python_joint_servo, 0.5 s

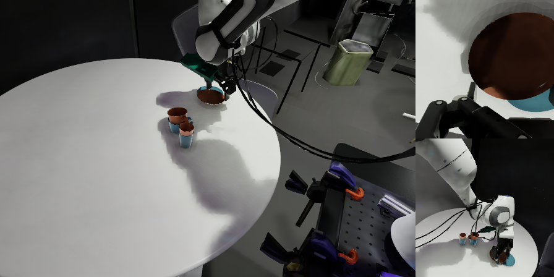R joints -10 49 -15 -92 -1 139 90, 624 -297 24, -7 -19 -98, 95 -32 0, 86. Camera 338 429 519, 28 -68 -68, -88 -46 10
arm.servo_j([-0.169, 0.862, -0.253, -1.599, -0.016, 2.432, 1.577])
arm.gripper.move(0.086)

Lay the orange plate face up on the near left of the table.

arm.servo_j([-0.159, 0.853, -0.268, -1.609, -0.029, 2.433, 1.582])
arm.gripper.move(0.082)
